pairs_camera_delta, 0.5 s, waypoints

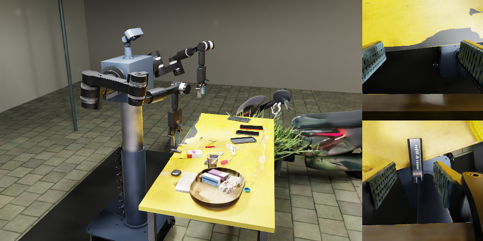R -35 131 1959, 1 94 35, -56 29 -78, 47. L 143 -177 2274, 1 94 35, -35 33 -87, 84. Camera 863, 0 -94 -34

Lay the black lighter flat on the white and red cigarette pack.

R: position x=+1 y=+45 z=+15 rotation rx=+0.1 ry=-2.8 rz=-0.8 grip=-8 | L: position x=+0 y=+0 z=+0
